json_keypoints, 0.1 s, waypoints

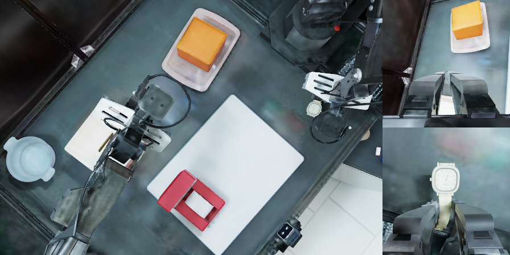R -139 -327 75, 1 -2 -100, 94 34 0, 9. L 173 -9 213, 38 -58 -72, -92 -16 -35, 2. Camera 11 13 848, 7 -7 -100, -76 -65 0
{"right": {"points": [-140.0, -325.2, 194.6, -152.9, -332.1, 74.6, -125.4, -322.0, 74.6]}, "left": {"points": [128.4, 60.4, 300.3, 163.5, -10.8, 209.7, 183.4, -7.2, 217.1]}}

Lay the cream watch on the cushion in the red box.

{"right": {"points": [-143.4, -324.2, 203.5, -153.0, -327.2, 83.5, -134.2, -320.4, 83.5]}, "left": {"points": [127.4, 59.7, 300.5, 162.8, -11.3, 209.9, 182.5, -7.7, 217.2]}}
